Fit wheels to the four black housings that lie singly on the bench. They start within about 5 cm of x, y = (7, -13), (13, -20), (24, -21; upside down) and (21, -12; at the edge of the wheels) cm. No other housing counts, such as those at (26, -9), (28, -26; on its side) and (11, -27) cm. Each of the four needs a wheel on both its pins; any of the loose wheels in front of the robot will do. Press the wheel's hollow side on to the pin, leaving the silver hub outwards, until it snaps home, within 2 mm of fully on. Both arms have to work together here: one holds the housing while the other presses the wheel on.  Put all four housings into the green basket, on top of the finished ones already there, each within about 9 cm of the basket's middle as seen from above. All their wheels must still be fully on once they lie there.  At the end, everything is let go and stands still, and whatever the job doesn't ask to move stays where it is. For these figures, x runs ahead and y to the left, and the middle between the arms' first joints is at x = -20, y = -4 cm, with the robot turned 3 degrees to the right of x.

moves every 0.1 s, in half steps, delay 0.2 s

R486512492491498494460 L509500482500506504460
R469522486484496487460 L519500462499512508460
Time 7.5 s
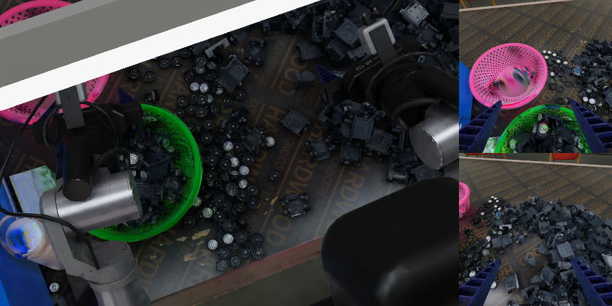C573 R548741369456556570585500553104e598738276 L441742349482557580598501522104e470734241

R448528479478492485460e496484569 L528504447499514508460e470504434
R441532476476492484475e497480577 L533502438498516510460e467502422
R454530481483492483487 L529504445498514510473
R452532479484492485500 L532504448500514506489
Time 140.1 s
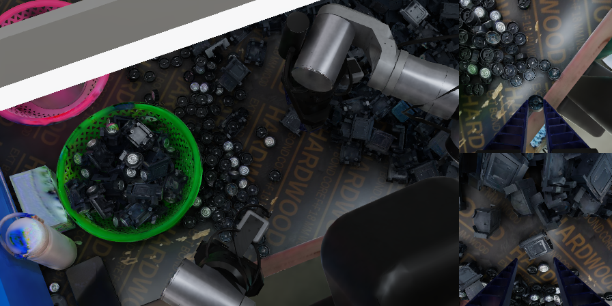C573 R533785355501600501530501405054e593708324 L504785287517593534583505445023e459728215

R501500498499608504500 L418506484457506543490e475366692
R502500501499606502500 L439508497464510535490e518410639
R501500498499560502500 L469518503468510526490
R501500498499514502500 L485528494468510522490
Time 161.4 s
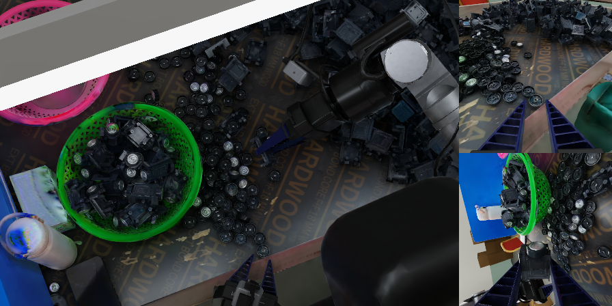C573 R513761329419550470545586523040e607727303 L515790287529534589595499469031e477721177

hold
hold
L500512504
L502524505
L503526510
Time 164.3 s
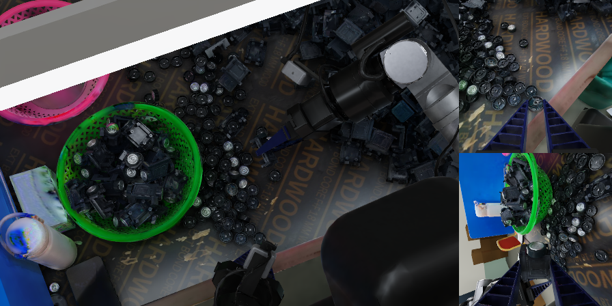C573 R513761329419551470543586528040e607726303 L514787290527567570591506459023e489725179

L465492495470508520490
L466494493470508520490
L467492496471508519490e449536583
L461496491468508520490e209470679
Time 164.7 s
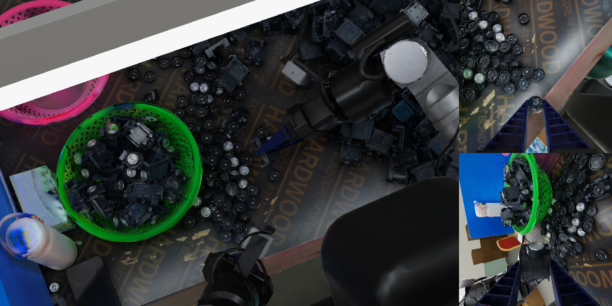C573 R513761329419551470543586528040e607726303 L507787287519585550587508452023e489731190

L478496500484506513490
L453506483473508524490e244390710
L442504483467512528490e306346748
L435498489466512532490e393354720
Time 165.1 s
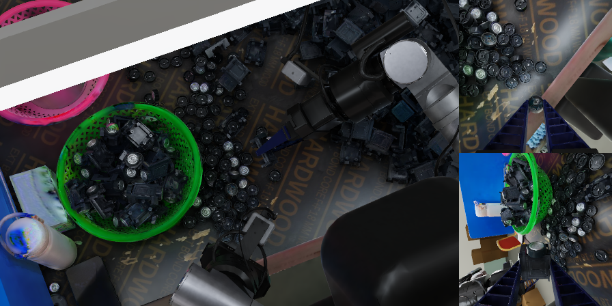C573 R513761329419551470543586528040e607726303 L506785286516592535585505448023e461730213

L430498491463510533490e456374680
L447500503469510529490
L468508500471510525490
L477520497468510522490e542462588
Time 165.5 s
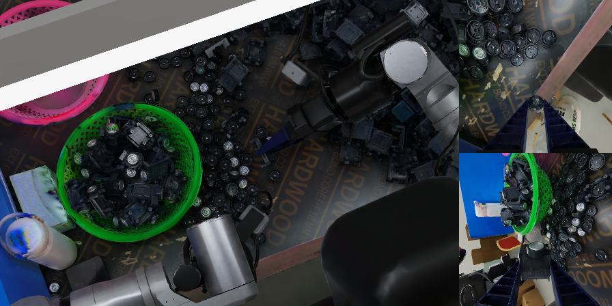C573 R513761329419551470543586528040e607726303 L496786282500600509580505440023e441707251

L476526501470508522490
L483528504475506518490
L491526501481504514490
L491522501487502512490e536486538
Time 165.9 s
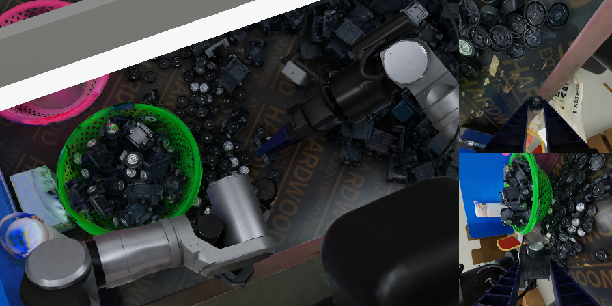C573 R513761329419551470543586528040e607726303 L492790281486598487575502434023e449701267

L494516500488504508490e532480534
L493512506493504506490
L497514503494502504490
L500512500494500504490e523486522
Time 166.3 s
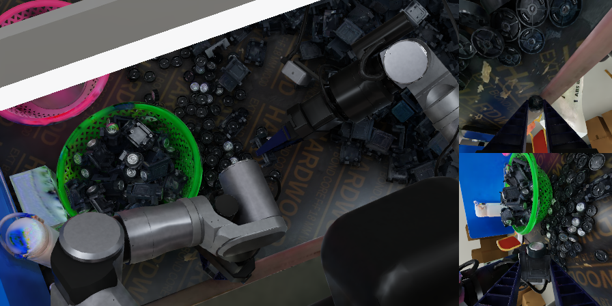C573 R513761329419551470543586528040e607726303 L491794281479595478573500432023e456699274

L501508498e516482519
L496502505
L497502501502500501514
L497502501502500501506
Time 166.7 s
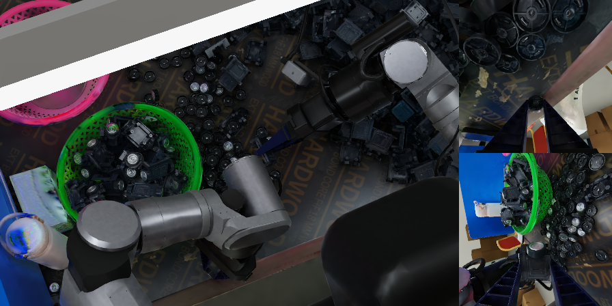C573 R513761329419551470543586528040e607726303 L491796281477594475573500431024e460697277

hold
hold
hold
hold
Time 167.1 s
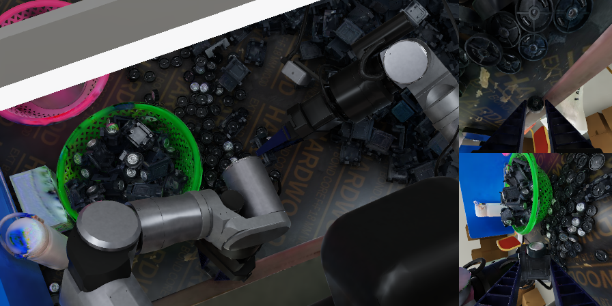C573 R513761329419551470543586528040e607726303 L491796281476594476573500431029e459697277

hold
L500500500507500492500
L500500500515500484500
L501500496520500478500e443466475
L504500495526502474500e435466463
L498496495527502474500
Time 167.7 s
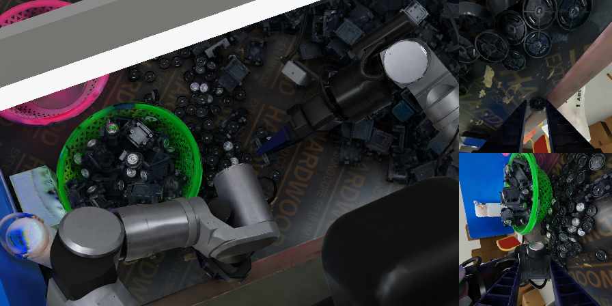C573 R513761329419551470543586528040e607726303 L491797282484597483573500432029e453695274

L503498488524502473500
L504500489520502478500
L504500491518500481500e457510435
L503500493508500490500e474512457
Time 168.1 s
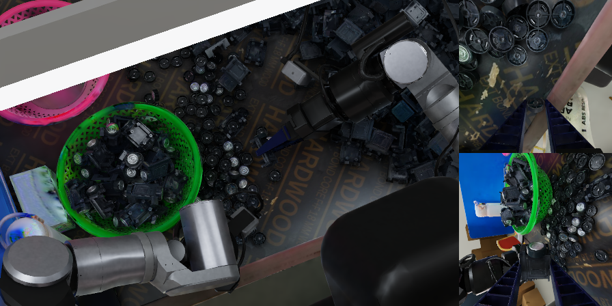C573 R513761329419551470543586528040e607726303 L491796282502600503572501431029e440690264

L503502493
L504500501
hold
hold
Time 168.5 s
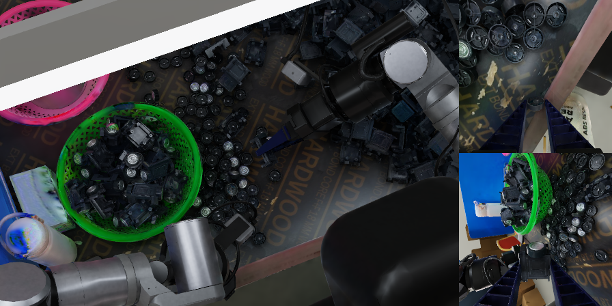C573 R513761329419551470543586528040e607726303 L491796281508599509572500431029e435691257

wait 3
L497500497
L493500495
L493500495500500500479
L499500497501500498479
L501500498501500498485
L501500498500500500485
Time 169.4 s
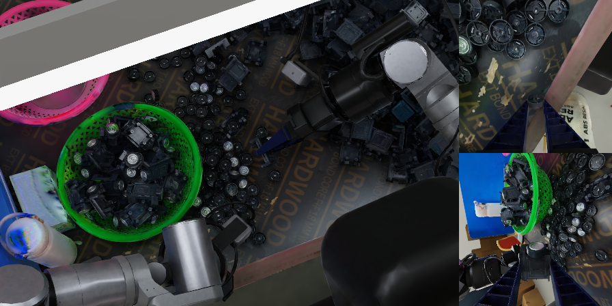C573 R513761329419551470543586528040e607726303 L490796281508599509573500431023e435691256

L501500498500500500485
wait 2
L503486499500492494490
L504472500500482489490
L510456508501474486490
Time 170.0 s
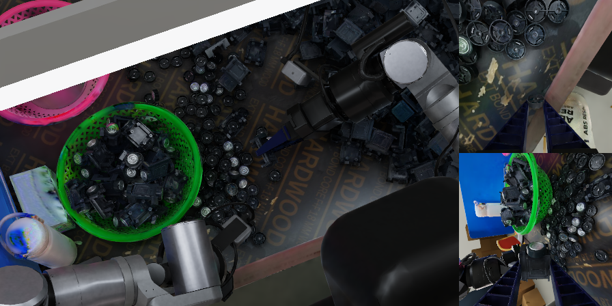C573 R513761329419551470543586528040e607726303 L490796280509599509573500432023e434691255

L520446514501470481490
L529442525501470481490
L536442534503470482490e491492484
L543446539503470482490e496502488
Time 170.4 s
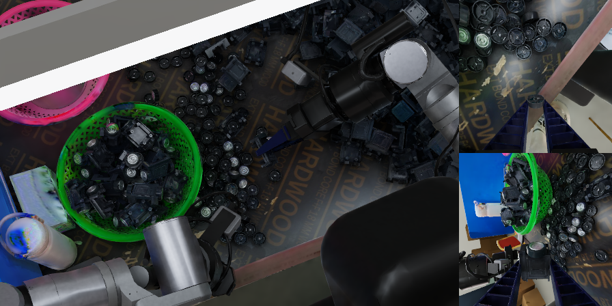C573 R513761329419551470543586528040e607726303 L493787282518598511585491448023e431686251

L543454537501468481490
L546458542503468482490
L549462543501470481490
L533478526501484487490
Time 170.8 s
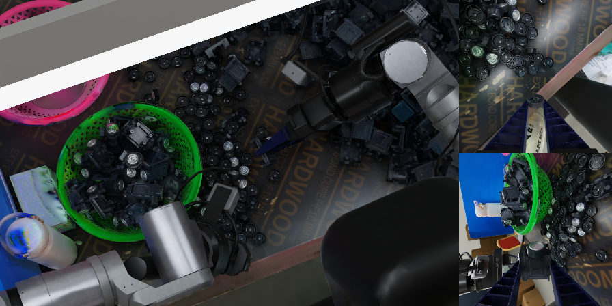C573 R513761329419551470543586528040e607726303 L501777290527595518593480469023e430686249

L529480531503482488490e508540490
L540476540502472484490e513556490
L530482527501482487490
L526484532500482489490
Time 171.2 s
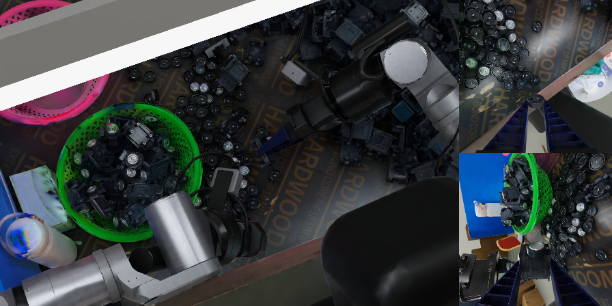C573 R513761329419551470543586528040e607726303 L510771298534591525594468488023e432692250

L537480547501472486490e533582487
L528484533502482490490e532582478
L523488529499482487490
L526484543501478487490
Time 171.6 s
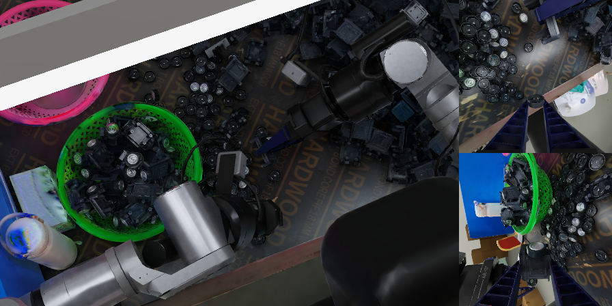C573 R513761329419551470543586528040e607726303 L516768304537588530592462498023e436702249

L524486536500480489490e552574484
L517490528500482489490e546560482
L509492532500482489490
L509494527500484489490
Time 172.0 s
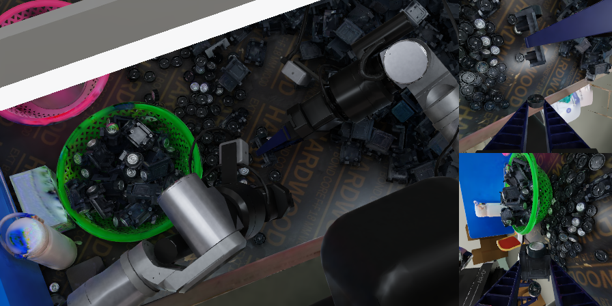C573 R513761329419551470543586528040e607726303 L521765310539585535588455511023e445715246

L506496524500486494490e532532491
L505498515500490496490e532528491
L503496514500492494490
L499498514500492494490
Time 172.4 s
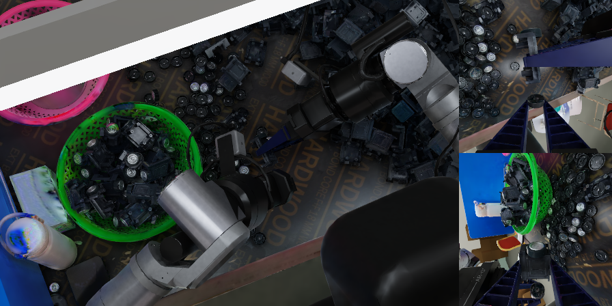C573 R513761329419551470543586528040e607726303 L523764316540582540584449520023e451722244

L498498516500490494490
L498496516500490496490e530524488
L499498513500492496490e532526489
L500500506
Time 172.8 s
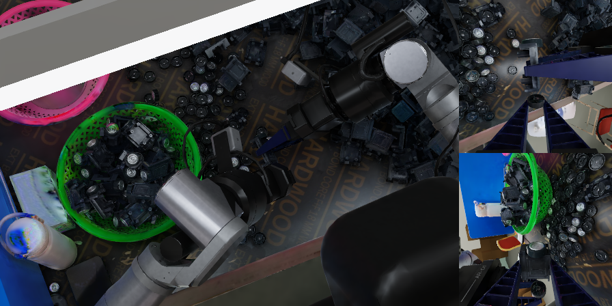C573 R513761329419551470543586528040e607726303 L522763318541581542581446524023e454725243

hold
hold
hold
L499498504
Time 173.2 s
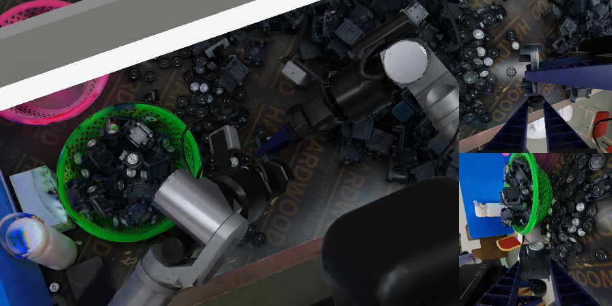C573 R513761329419551470543586528040e607726303 L522763320541580543579445527023e457727242

L496496505
L496494511
L494496515e512504507
L496496511e514508503
L496498509
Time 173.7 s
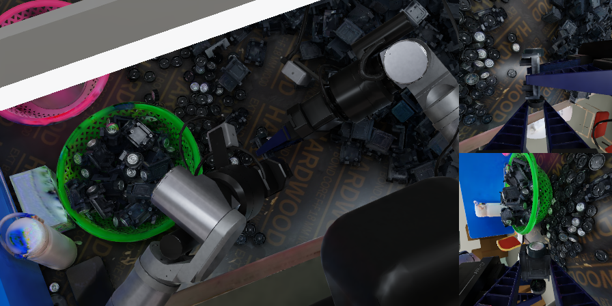C573 R513761329419551470543586528040e607726303 L521763321541580543579445527023e457727242

L493498512
L496498511
L496496511
L497496514
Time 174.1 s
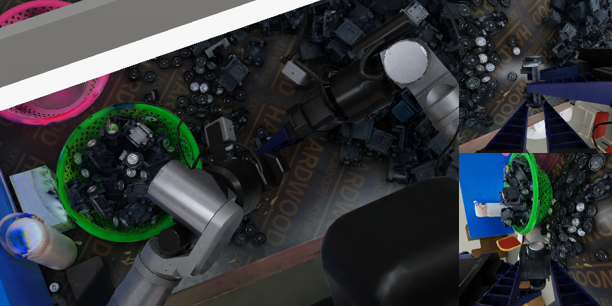C573 R513761329419551470543586528040e607726303 L520763323541580543579445527023e459728243

L496496511
L498496506
L499498504
L499498504
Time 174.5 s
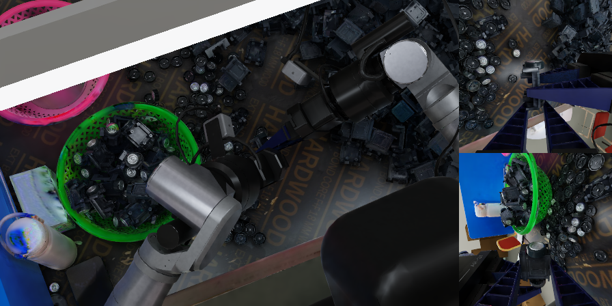C573 R514761329419551470544586528040e607726303 L520762324541580543579445527023e459728244

L499498504
L499498504
L499496504
L499498504
L499498504
L499498504
L499498502
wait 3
L501498498
L501498498502500501514
L501500498502500501508
L500500500500500500505
L501504496
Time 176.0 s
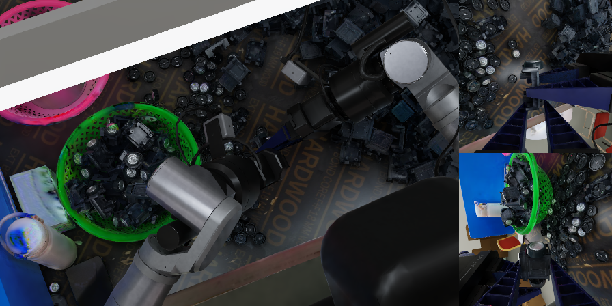C573 R514761329419551470543586528040e607726303 L520762324541580544579445526029e459728244

L501502496
L501502496
L505498483498500499509
L508496469498500499509
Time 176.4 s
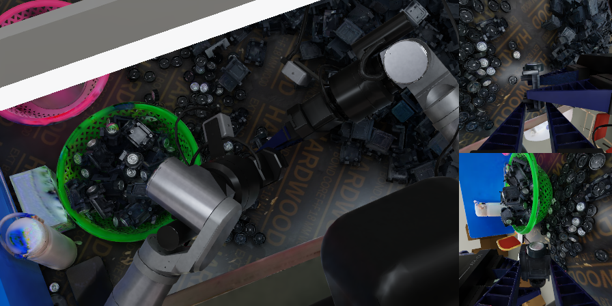C573 R514761329419551470543586528040e607726303 L520762324541580544579445527031e459728244

L504498452507508505505
L501498444512516507500
R493482501509498499490 L493498441518522509491
R487466501517494500490 L486498443523526513491
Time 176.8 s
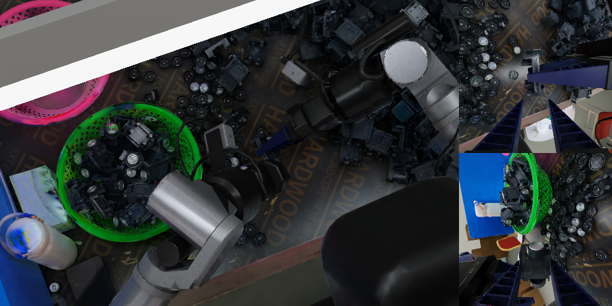C573 R514761329419551470543586528040e607726303 L520761319541579546581446522039e457728239

R467456497526488500490 L485502447521526513495
R449456497529488499490 L485502451520524510500
R455464495522490500490 L489502463512516507500
R451474493520490499490 L487502467512514507500
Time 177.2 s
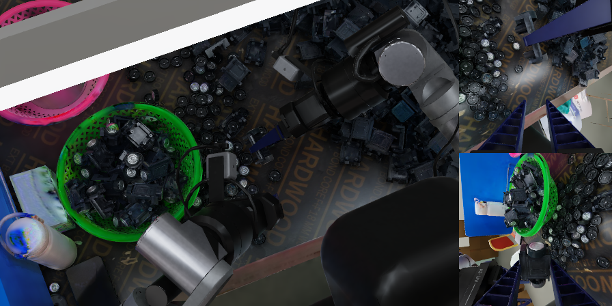C573 R509755330421555473543581541040e606725305 L516760309542575551588452498031e450725226

R441476496522490498490 L485502468516518509500
R436472494522488500490 L483506463514518508500
R436478494522488500490 L484504465514516508500
R431484494522490498490 L480506464514518508500
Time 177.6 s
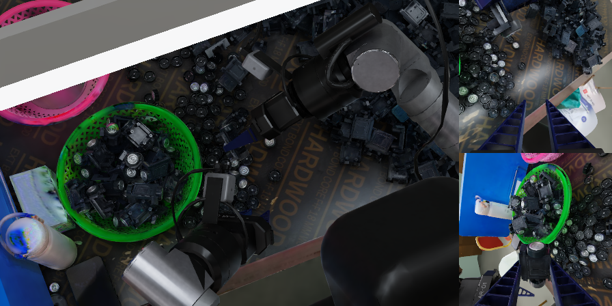C573 R498749329423560477540573556040e599723310 L513760303544571555589459481031e444720215

R434484493522490498490 L482506465514518508500
R434488493522490498490 L479508466514516508500
R431492494522490498490 L481508467514516508500
R434494493522490500490 L481510467513516510500
